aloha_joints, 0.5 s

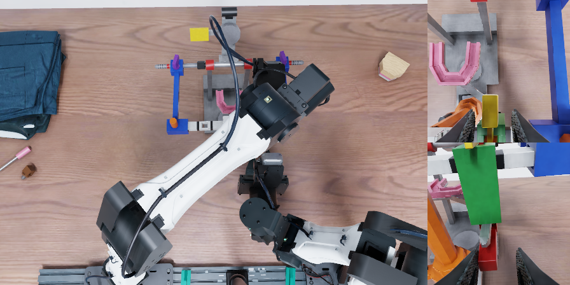R joints 63 92 19 54 62 19, 269 -49 126, 99 -1 -15, -2 -100 -2, 28. L joints -52 109 107 -67 -24 -45, 333 -42 218, 53 1 -85, -1 -100 -2, 27. Camera 22 55 891, 33 0 -94, -1 -100 0
[-0.900, 1.910, 1.871, -1.163, -0.420, -0.778, 0.30, 1.104, 1.610, 0.328, 0.939, 1.088, 0.330, 0.31]

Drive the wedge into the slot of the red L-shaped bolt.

[-0.898, 1.637, 1.611, -1.174, -0.337, -1.009, 0.31, 1.085, 1.210, 0.202, 0.600, 1.013, 0.476, 0.22]
